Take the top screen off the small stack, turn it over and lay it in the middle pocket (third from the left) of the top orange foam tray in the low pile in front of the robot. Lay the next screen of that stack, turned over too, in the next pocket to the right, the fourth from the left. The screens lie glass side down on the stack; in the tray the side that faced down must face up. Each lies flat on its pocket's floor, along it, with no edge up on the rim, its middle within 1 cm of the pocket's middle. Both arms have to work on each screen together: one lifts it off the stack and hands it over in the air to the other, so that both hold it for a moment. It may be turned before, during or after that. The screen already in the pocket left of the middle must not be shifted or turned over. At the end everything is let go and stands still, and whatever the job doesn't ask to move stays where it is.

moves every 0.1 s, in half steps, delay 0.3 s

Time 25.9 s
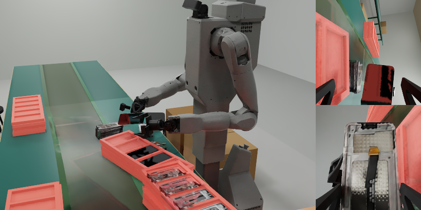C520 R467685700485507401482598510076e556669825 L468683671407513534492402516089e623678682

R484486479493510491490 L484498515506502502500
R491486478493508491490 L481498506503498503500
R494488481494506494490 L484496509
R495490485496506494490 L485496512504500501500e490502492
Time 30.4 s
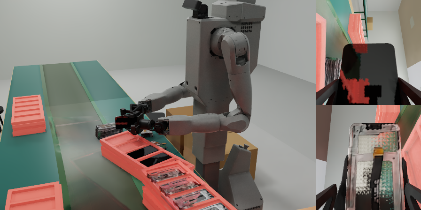C520 R465681688472500404501600499089e562675812 L456682684408503539498400503077e613679680

R501504562 L513504458468492484490
R506514566 L510506467468492484490
R507512562 L505512481469492485490
R508512560 L504512489469494485490
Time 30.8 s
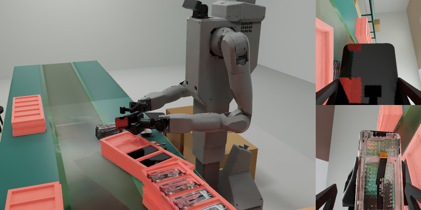C520 R463679693471498404500600498089e562674814 L456683679407513535492402516077e614679679

R506508560 L502510488469494485490
R506510560 L499506485469492487490
R508510537 L496504482469492487490
R510508514 L498506482469492485490
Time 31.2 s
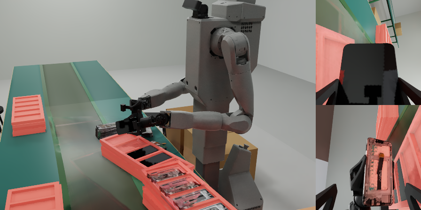C520 R463680706471498404500600498089e564670824 L458687674409534523477411540077e615679675

R508504501e493492514 L497504484469494485490
R507504498e490492516 L497504484469494487490
R504506499 L497506484467492486490e482502502
L497508484468492484490e480502508
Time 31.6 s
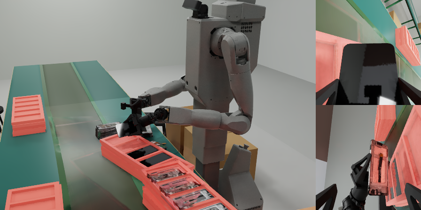C520 R463680711471499404500600499089e565668829 L458689670413548508464426557077e613679673

L498508487469494485490
L496506492471494485490
L497510486469492485490
L497510484468492484490e476502532
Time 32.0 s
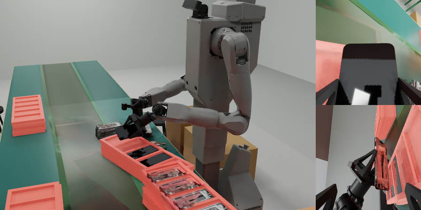C520 R464681711472499404501600499089e564667830 L459691666419558490453446570077e610679672

Re491494512 L497512486468494484490e475502546
Re491494512 L498514495472492483490
L499518496472492483490
L498518489469494485490e477498545
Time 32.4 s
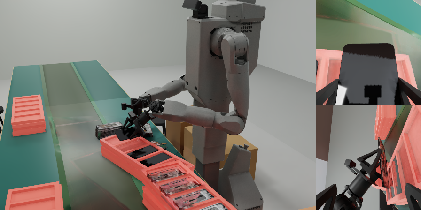C520 R464681711472499404501600499089e564667830 L459693661427561470444471577077e605680675

L500520489477496487490e485498558
L501522504488494491490
L502524524494500494490
L504520508492498493490e499496538
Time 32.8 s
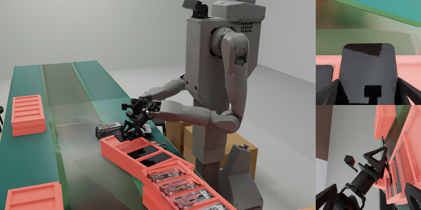C520 R464681711472500404501600500089e563666831 L459696658434560455438492578077e602680680

L505518493491496495490e497496544
L506520502493496495490
L501518522496502494490
L503512510
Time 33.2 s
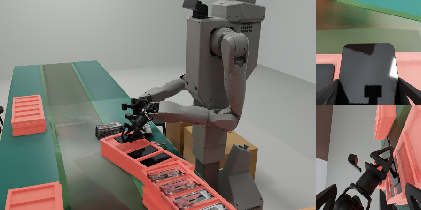C520 R464681711472499404501600499089e563666831 L459699656439559447435502576077e600679687

L503506499
L501502496
hold
hold
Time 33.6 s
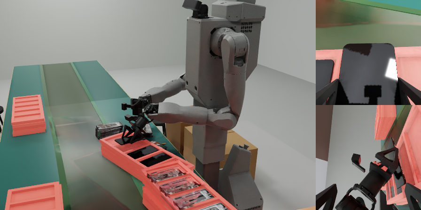C520 R464681711472499404501600499089e563666831 L459702660439560448437504578077e600679690

L503512499
L502520501
L502524501
L501520503
L499516502
L503512503499498502490
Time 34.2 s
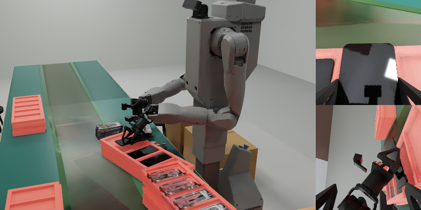C520 R464681711472499404501600499089e563666831 L459705660440560447436504577077e600679690

Re500500500 L503508503e504502489
L506508506
Re500500500 L505506504e506502489
L506506502e508500496
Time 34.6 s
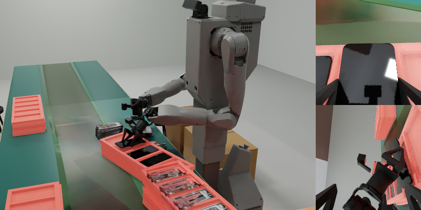C520 R464681711472499404501600499089e563666831 L459707660440560447436504576077e600679690

L504504501
L504504501
L504504501
hold
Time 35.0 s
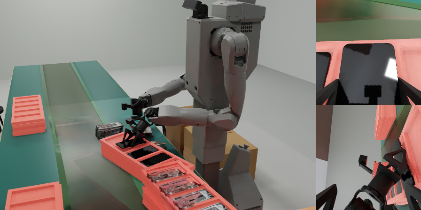C520 R464681711472499404501600499089e563666831 L460708661440560447436504577077e601679689

hold
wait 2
L500500500500500500514
L500500500500500500514
L500500500500500500510
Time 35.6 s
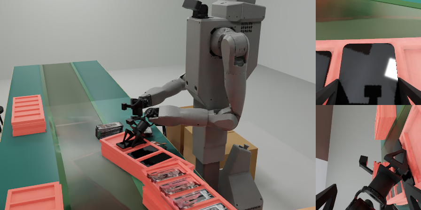C520 R464681711472499404501600499089e563666831 L461708661440560447436504577077e602679689

hold
hold
hold
L500476500
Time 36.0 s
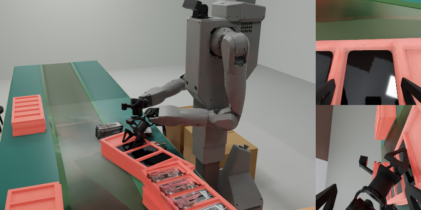C520 R464681711472499404501600499089e563666831 L461708661440560446435504576089e602679689

L501452498
L514432486509506505500
L527428473516510508500
L543430458518512509500e547500498
L549436452521514507500e549498494
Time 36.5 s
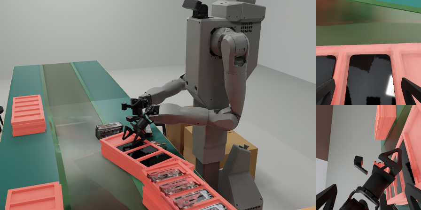C520 R464681711472499404501600499089e563666831 L461700662438560450438501578089e604679688

L534466476514508503500
L510488502
L500504506
L499502504
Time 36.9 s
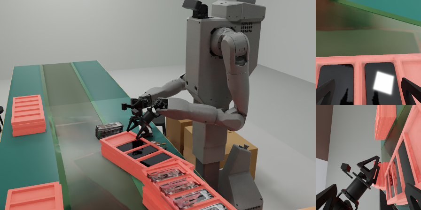C520 R464681711472499404501600499089e563666831 L469687653431562462444487582089e610679687

hold
hold
hold
hold
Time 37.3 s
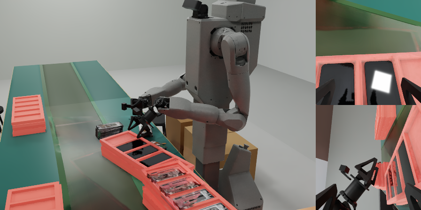C520 R464681711472499404501600499089e563666831 L469688653431562463444488582089e611679686

hold
hold
hold
hold
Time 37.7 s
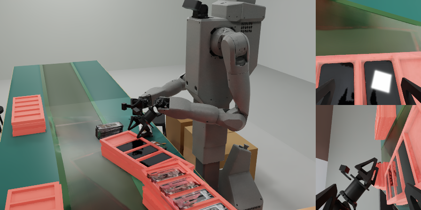C520 R464681711472499404501600499089e563666831 L469688654431563463444488582089e611679686

hold
hold
hold
hold
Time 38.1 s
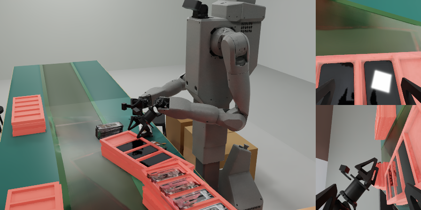C520 R464681711472499404501600499089e563666831 L469688654431563463444488582089e611679686

hold
hold
hold
hold
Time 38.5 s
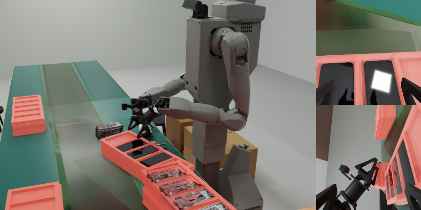C520 R464681711472499404501600499089e563666831 L469688654431563463444488582089e611679686

done
